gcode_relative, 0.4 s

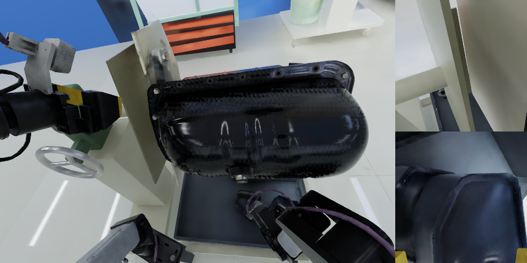R 271 -26 219, 57 6 -82, 79 -29 53, 60. L 188 353 842, 84 1 -54, 1 -100 -1, 94. Camera 45 29 1031, 50 40 -76, 41 -89 -20

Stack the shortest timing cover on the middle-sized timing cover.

T1 G91 G1 X-6.4 Y45.1 Z-19.6 A2.8 B-3.5 C2.8 S57.0
